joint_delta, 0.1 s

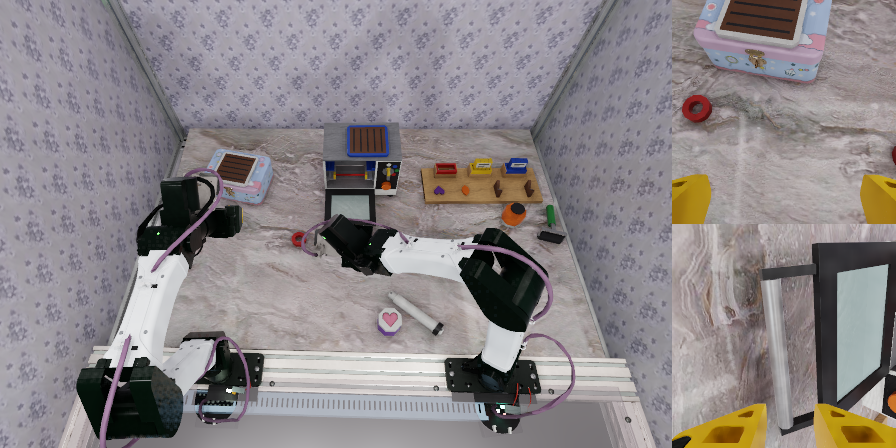R joints 57 104 65 -18 30 -40, 306 4 73, 67 10 -74, 74 -7 67, 22. L joints 4 57 50 -37 3 3, 297 313 194, 71 0 -71, -1 -100 -1, 69. Camera -167 13 906, 53 4 -85, 3 -100 -2

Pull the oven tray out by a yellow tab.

R465495480592494585499 L500500500500500500501
